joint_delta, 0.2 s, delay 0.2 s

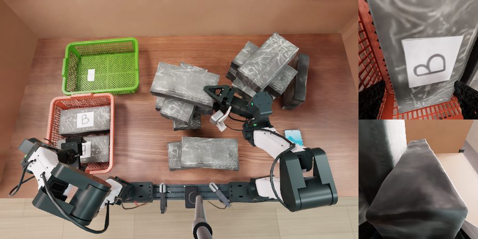R joints 10 85 29 57 -56 -89, 329 -56 238, 43 90 0, 2 0 100, 48. L joints 61 82 45 -52 15 -32, 143 425 74, 24 -12 -96, 97 8 24, 88. Camera 15 26 913, 31 2 -95, 0 -100 -2

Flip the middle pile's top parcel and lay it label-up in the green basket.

R506448557392503519456 L539430599347471557499
